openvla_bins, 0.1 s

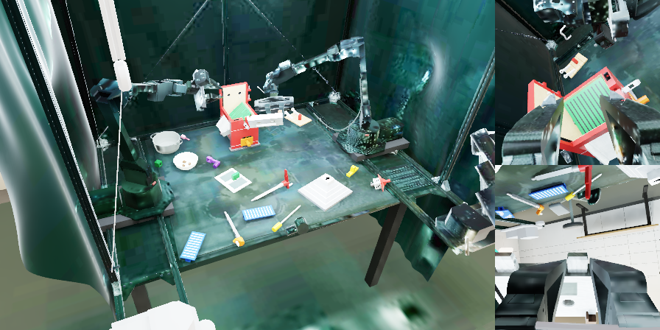R 108 -163 1379, 3 90 -44, 99 -8 -10, 20. L -112 -281 1421, 88 1 47, 14 96 -26, 35. Camera 936, 0 -78 -62

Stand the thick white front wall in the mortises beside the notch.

123 116 123 116 130 130 0 132 128 111 125 139 127 163
